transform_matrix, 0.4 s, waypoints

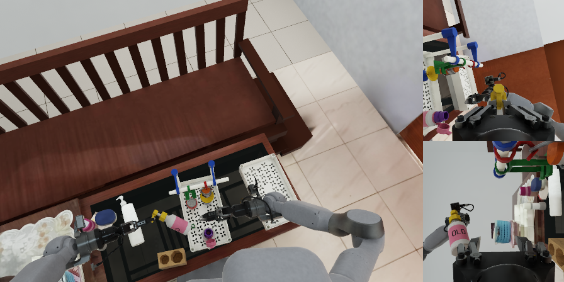R 320 92 269, -17 98 2, 2 2 -100, 61. L 296 263 394, 36 -91 -22, -14 -29 95, 9. Camera 65 52 1461, 44 -1 -90, -3 -100 -1
right matrix: 0.985 0.016 -0.174 0.320 0.173 0.023 0.985 0.092 0.020 -1.000 0.020 0.269; gripper: 0.061
left matrix: 0.922 -0.143 0.359 0.296 0.309 -0.287 -0.907 0.263 0.233 0.947 -0.221 0.394; gripper: 0.009

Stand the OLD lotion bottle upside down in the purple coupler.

right matrix: 0.932 -0.355 0.070 0.317 -0.057 0.048 0.997 0.102 -0.357 -0.934 0.024 0.293; gripper: 0.062
left matrix: 0.816 0.223 0.534 0.322 0.560 -0.068 -0.826 0.273 -0.147 0.973 -0.180 0.316; gripper: 0.000
